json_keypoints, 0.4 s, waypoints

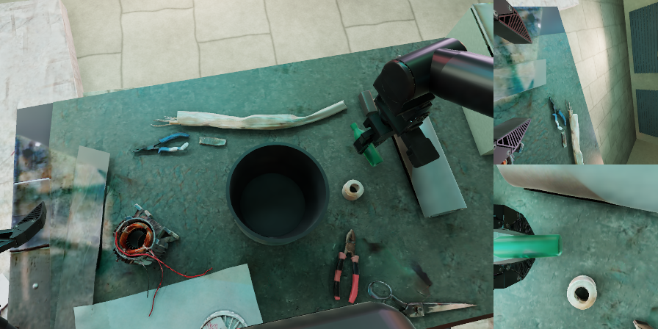R 470 -333 49, 0 0 -100, -32 95 0, 33. L 367 444 231, 75 -30 -59, -36 -93 1, 103. Camera 166 20 870, 33 -3 -94, -10 -100 0
{"right": {"points": [469.8, -333.3, 169.3, 478.3, -358.1, 49.3, 461.3, -307.8, 49.4]}, "left": {"points": [276.9, 479.6, 301.0, 345.1, 386.4, 231.4, 389.3, 501.2, 229.8]}}

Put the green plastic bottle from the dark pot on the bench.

{"right": {"points": [467.8, -335.1, 136.2, 479.1, -369.8, 16.1, 455.7, -300.3, 16.2]}}
